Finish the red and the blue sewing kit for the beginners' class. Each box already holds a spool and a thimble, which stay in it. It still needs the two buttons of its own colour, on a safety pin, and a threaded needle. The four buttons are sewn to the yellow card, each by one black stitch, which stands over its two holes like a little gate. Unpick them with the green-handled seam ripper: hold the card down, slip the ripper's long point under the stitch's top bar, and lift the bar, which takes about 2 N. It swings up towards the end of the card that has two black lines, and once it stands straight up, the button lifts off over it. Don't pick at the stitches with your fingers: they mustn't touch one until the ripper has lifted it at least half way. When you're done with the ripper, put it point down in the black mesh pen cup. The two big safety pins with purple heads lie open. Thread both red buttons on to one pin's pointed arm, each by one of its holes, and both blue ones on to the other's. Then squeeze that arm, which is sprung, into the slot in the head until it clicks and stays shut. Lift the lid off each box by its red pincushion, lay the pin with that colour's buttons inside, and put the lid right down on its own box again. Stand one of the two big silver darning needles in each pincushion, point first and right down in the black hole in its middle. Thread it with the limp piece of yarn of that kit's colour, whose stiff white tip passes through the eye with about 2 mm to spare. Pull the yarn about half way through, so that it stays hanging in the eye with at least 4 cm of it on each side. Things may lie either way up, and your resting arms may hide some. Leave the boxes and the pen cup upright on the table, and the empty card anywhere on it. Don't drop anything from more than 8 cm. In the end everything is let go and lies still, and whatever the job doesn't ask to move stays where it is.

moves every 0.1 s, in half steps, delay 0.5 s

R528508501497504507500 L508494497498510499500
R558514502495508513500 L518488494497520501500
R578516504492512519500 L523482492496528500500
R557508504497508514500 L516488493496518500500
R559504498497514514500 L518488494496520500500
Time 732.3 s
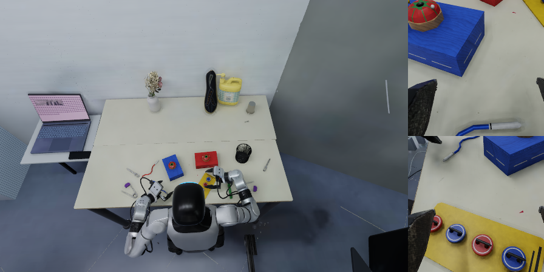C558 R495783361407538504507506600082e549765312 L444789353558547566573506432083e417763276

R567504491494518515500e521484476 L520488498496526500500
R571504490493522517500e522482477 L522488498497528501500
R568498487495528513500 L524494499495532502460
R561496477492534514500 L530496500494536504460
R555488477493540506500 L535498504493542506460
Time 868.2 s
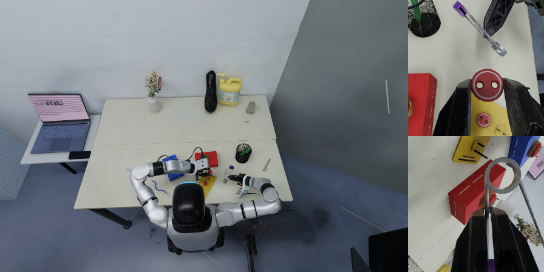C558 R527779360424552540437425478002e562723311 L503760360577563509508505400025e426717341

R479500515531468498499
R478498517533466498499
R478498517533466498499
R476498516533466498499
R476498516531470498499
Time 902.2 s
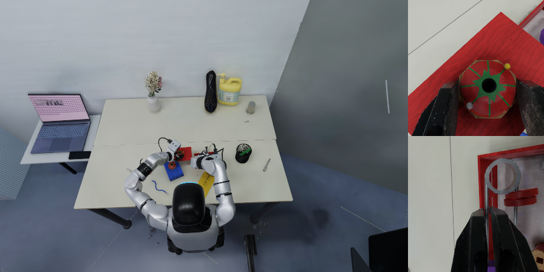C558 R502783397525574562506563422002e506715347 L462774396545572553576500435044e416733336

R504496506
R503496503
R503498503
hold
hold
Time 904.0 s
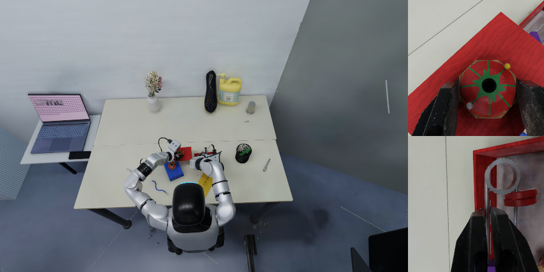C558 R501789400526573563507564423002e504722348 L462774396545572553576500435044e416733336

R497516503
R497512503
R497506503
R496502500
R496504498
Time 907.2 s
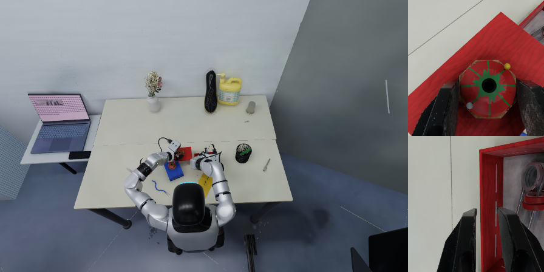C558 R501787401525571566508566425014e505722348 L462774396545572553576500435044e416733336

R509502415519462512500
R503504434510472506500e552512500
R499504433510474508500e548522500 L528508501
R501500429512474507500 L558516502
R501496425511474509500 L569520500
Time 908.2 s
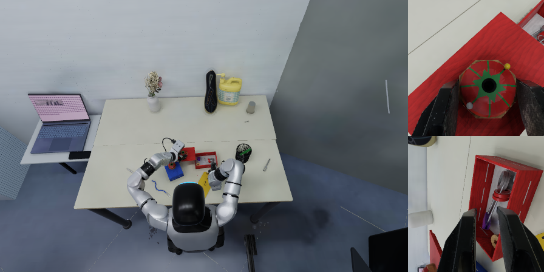C558 R509781380495550586523585452014e528719347 L468776396545572553576500435044e419734338

R466472503510486506500 L564520502
R485492494500496504500 L552518504
R491498490 L542518504
R489500489496496505500 L538516503
R495500491 L528514505
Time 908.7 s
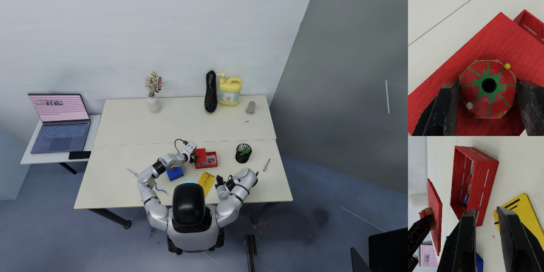C558 R513783364483545588525588459014e543732342 L484780396546572553576500435044e429739344

R496502494 L522510505
L514508502
L506510502
L504514500
L505518498
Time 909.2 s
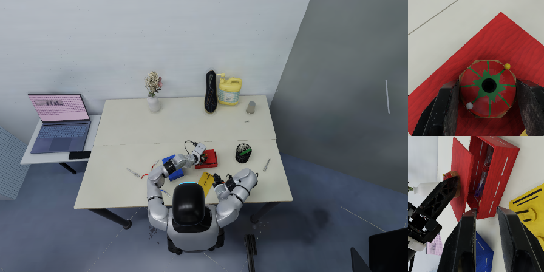C558 R510781365479542588525590463014e543733342 L496784396546572552576499435044e439742346

L503522497
L503524497
L503518497
L502514494
L500510494
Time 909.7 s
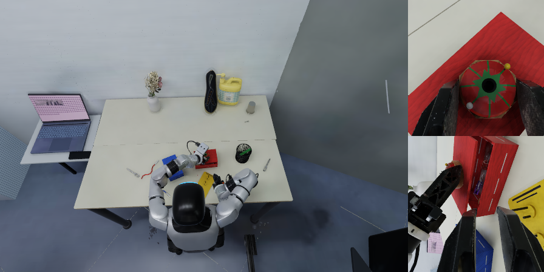C558 R510781364478543588525589463014e544733342 L498786397545571554577500436044e442742346

L502508494
L502506494
L502506494
L502504494
L502504496
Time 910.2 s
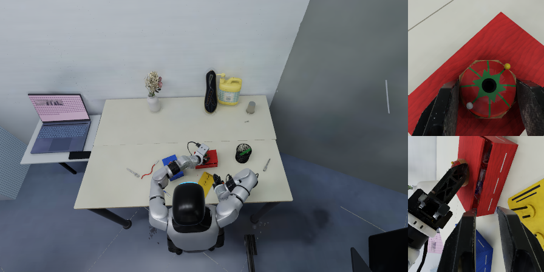C558 R510781364478543588525589463014e544733342 L499788398545571554577500436044e443744346

hold
hold
hold
hold
L496502500
L493502501500496500490
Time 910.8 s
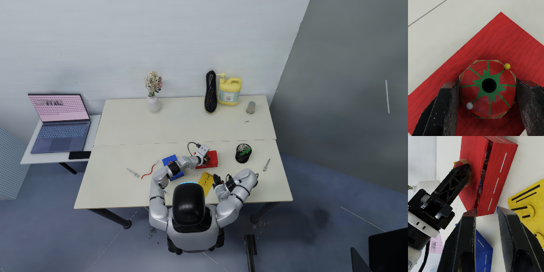C558 R510781364478543588525589463014e544733342 L499789397545572553576500436044e443744346

L495500502
L497498503
L497500501
L499502502
L499504502
L499504502
L500508500
L500508500
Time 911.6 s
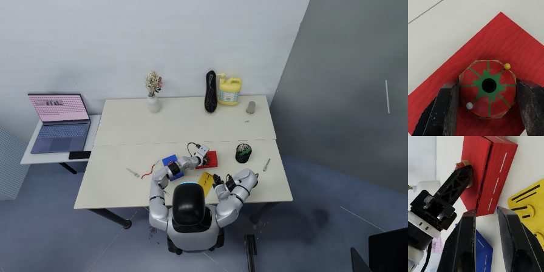C558 R510781364478543588525589463014e544733342 L498790397544572554577501436044e443745346

L499504502
hold
hold
hold
hold
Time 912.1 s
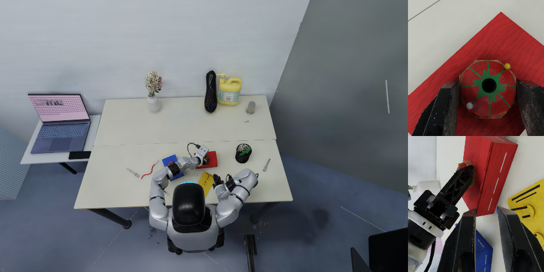C558 R510781364478543588525589463014e544733342 L498791397544572554577500437044e443745346

L498502499500500500519
L498502499500500500519
L498502499500500500517
hold
hold
hold
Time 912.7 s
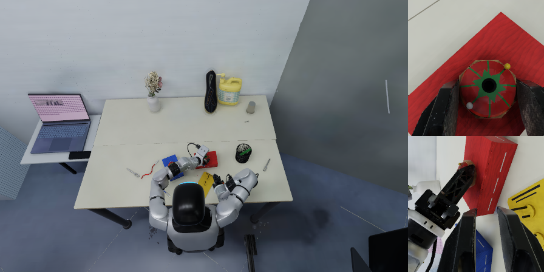C558 R510781364478543588525589463014e544733342 L498791397544572554577500437044e443745346

hold
R492496510495510511500
R482490518490518524500
R479488526487524531500 L491472501
R480486527489522532500 L485442500
R486488523491518527500 L487434499
R487488521494518526500 L471446497498500499500
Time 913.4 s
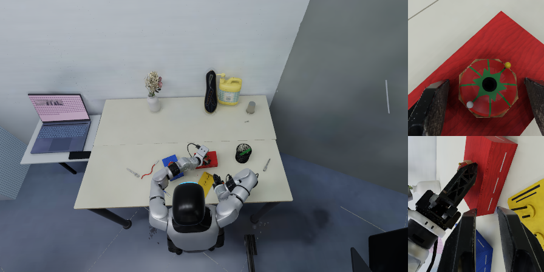C558 R510781364478543588524589462014e544733342 L498792397544572554577500437062e443745346

R487488521494518526500 L446464500
R487486521493518527500 L434468499500498500500
R489484521491518527500 L438470498
R488482523493516527500 L434474499
R488484523493516527500 L430476502
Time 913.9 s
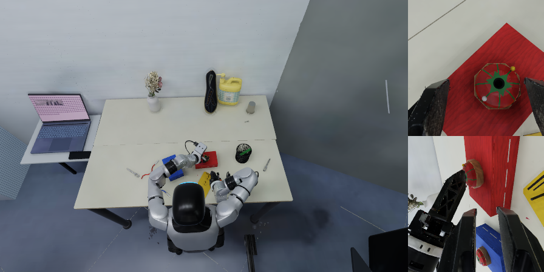C558 R506779368481546586501588453014e544730342 L495784398543572555578501437062e439741346

R489484521492516529500 L433478501497500497500
R491482522492516529500 L425480504
R492482520492516529500 L424482506
R492482520492516529500 L427486505500500500462
R492482520492516529500 L422488507500498500462
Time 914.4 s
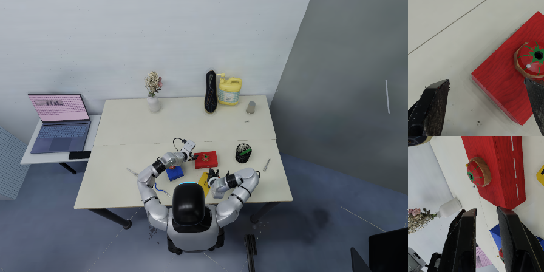C558 R503777371482549585479583448014e545729341 L478778398541572556579502439062e427737343

R494482521492516529500 L419490508500498500476e473498476
R494482521492516529500 L422496507500500500494e475502477
R496480520492516529500 L417496507
R496480520492516529500 L416494509502498501500
R496478520494516530500 L418504505
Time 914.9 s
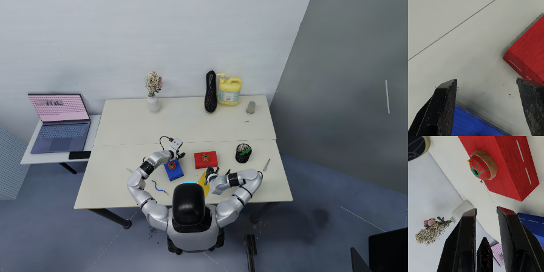C558 R501775373481552583458572445014e548727339 L461775399541572555579501439040e418733338

R496478520494516530500 L416516500497498501500
R498478521494516530500 L418520501
R500476522494516530500 L422530496
R500476522493516532500 L426542491
R498476521494514530500 L431544489499498502500
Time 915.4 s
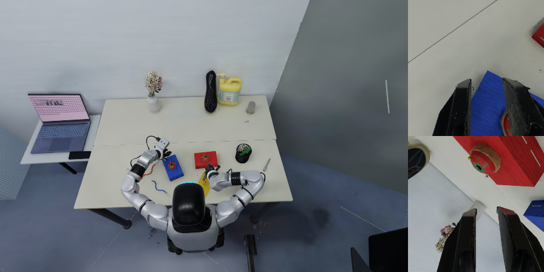C558 R500773376479554581440558445014e550727337 L444775399541573555579501439025e412733333

R500476522496514531500 L441550487
R502476522496516531500 L451560482499498502500
R502474520496516531500 L462566478
R502470522494516536500 L474538489
R505468524494518541500 L483512499
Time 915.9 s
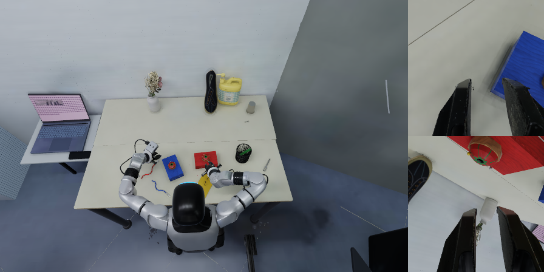C558 R499771378476556580424540449014e552726334 L428782398541574553579500439025e410735329

R506466526493520545500 L490500503
R507464525494522545500 L494500500
R511464526494522547500 L496500500
R512464524494522547500 L494502500
R514462525494522545500 L494502500
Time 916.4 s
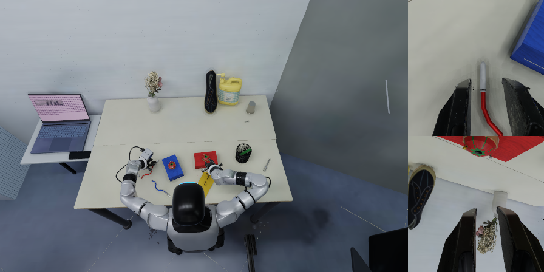C558 R499768380472556578414522454014e554726332 L420794394541575552579500439025e410741328

R514460525494522545500 L496500500
R516462524496520546500
R518462525496522546500
R522462524496522546500
R522462524496522546500
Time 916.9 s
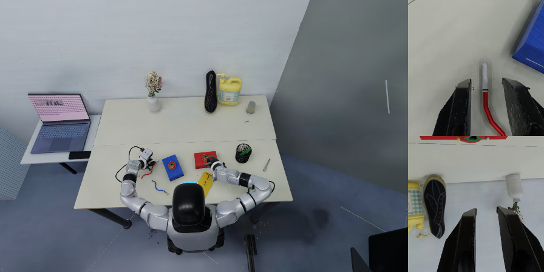C558 R500764383466553578406487468014e557726327 L420793394540575553579500439025e410741328

R525462523497522544500
R524462521497522544500
R528462522499524545500
R528462520499524545500e507506483
R530462521499524545500
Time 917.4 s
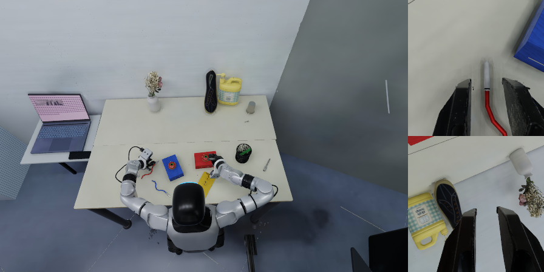C558 R503760386461547579412456483014e559726324 L419794394540575553580500439025e410741328

R529458518499522545500
R529454518502522544500
R533462515500524543500
R533466515500524543500
R535466514500524543500
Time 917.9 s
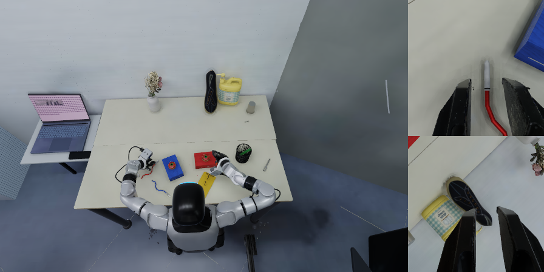C558 R508756389461540583429430501014e560726321 L419794394540575553580500439025e410741328

R537466515500526543500
R538468513500526541500
R539470511500526541500
R541470510500526541500
R543470511500526541500
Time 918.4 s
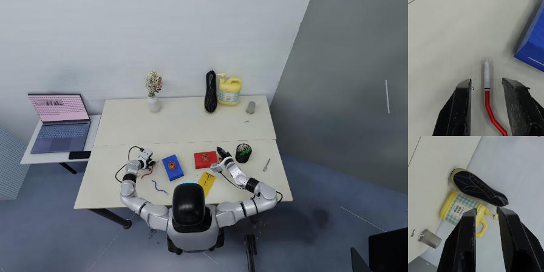C558 R512752391463533587453413512014e561726318 L419794394540575553580500439025e410741328

R543472511500526541500
R546474510500528541500
R546476508499528540500
R550476510499530539500
R552478510499530539500
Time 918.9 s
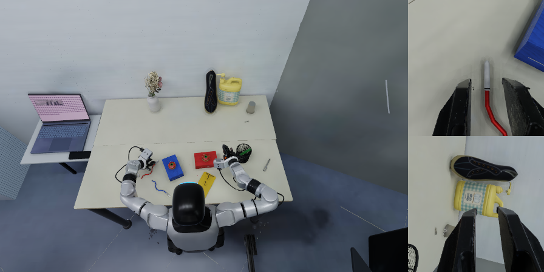C558 R519748392470526592485404522014e562725316 L419794394540575553580500439025e410741328

R551480508501528539500
R553482507499530539500
R553482507501530539500
R553484507499530539500
R557488504499532539500
